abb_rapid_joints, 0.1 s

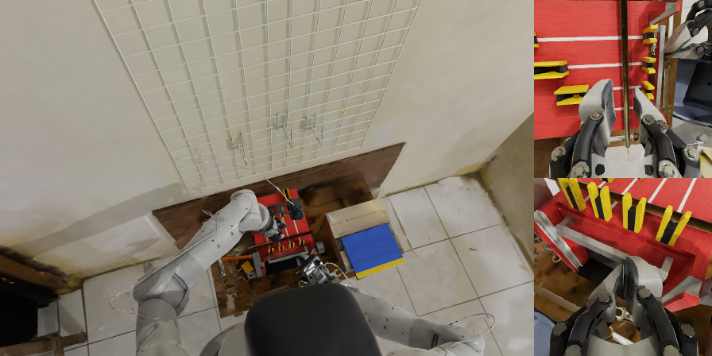R joints -76 -43 13 -90 -49 13 -16, 355 -55 125, 68 65 -34, 69 -73 0, 0. L joints 50 -75 -34 -73 40 -34 -66, 425 5 201, -2 -44 -90, -96 -25 14, 19. Camera 54 43 1481, 41 1 -91, 0 -100 -1
T_ROB_R: MoveAbsJ [-75.7,-43.2,13.2,-90.4,-49.0,13.4,-15.9], vmax, fine, tool0;
T_ROB_R: g_MoveTo 0.0;
T_ROB_L: MoveAbsJ [49.6,-75.2,-34.0,-72.5,40.2,-34.4,-66.0], vmax, fine, tool0;
T_ROB_L: g_MoveTo 19.3;

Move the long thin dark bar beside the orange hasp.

T_ROB_R: MoveAbsJ [-75.0,-43.9,13.5,-89.7,-48.7,13.2,-15.4], vmax, fine, tool0;
T_ROB_L: MoveAbsJ [49.6,-75.1,-34.0,-72.5,40.2,-34.3,-66.0], vmax, fine, tool0;
T_ROB_L: g_MoveTo 17.8;
